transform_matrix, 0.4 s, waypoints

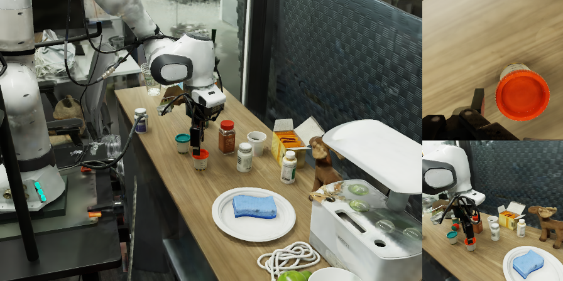R 472 5 74, -1 1 -100, 35 94 1, 75. Camera 229 -1097 745, 22 84 -50, 97 -24 1
matrix: -0.935 0.353 -0.007 0.472 0.353 0.935 0.009 0.005 0.010 0.006 -1.000 0.074; gripper: 0.075

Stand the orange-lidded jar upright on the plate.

matrix: -0.933 0.360 -0.004 0.475 0.360 0.933 -0.004 0.000 0.002 -0.005 -1.000 0.053
